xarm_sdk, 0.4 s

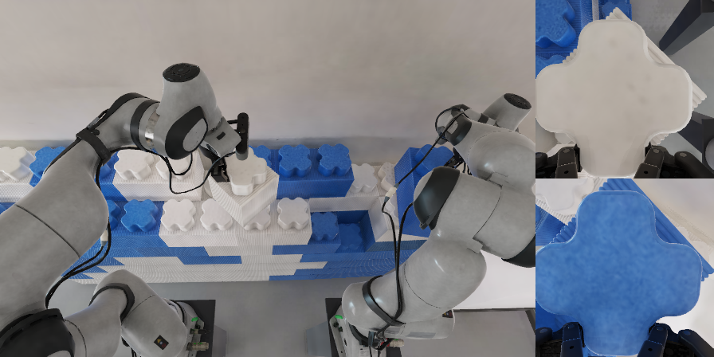R 469 -649 1123, 1 0 -100, 59 -81 0, 57. L 368 117 1299, 0 -14 -99, -100 1 0, 57. Camera -80 21 2019, 50 -3 -86, -2 -100 2
right.set_servo_cartesian([468.6, -649.3, 1123.4, 179.8, -0.2, 35.9])
right.set_gripper_position(538)
left.set_servo_cartesian([368.0, 117.4, 1298.8, 179.9, -8.2, -90.6])
left.set_gripper_position(537)

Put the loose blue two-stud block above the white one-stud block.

right.set_servo_cartesian([463.0, -656.7, 1168.5, 180.0, 0.1, 31.3])
right.set_gripper_position(160)
left.set_servo_cartesian([360.9, 90.9, 1293.5, 179.8, -9.4, -86.9])
left.set_gripper_position(153)
